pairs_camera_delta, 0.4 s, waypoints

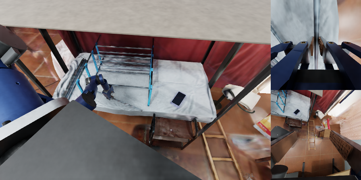R 547 42 24, 28 15 95, 95 -16 -26, 75. L -206 68 1122, 3 43 90, -42 83 -38, 12. Base. Head 31 52. Camera 996, 0 -61 -79

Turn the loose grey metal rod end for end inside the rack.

R: position x=+0 y=+0 z=+0 rotation rx=+0.0 ry=+0.0 rz=-0.1 | L: position x=+3 y=-24 z=+35 rotation rx=-0.4 ry=-7.4 rz=-15.7 grip=-12 | base forward=+0 left=+0 turn_left=+0.0 | head pan=-0.1 tilt=+0.0
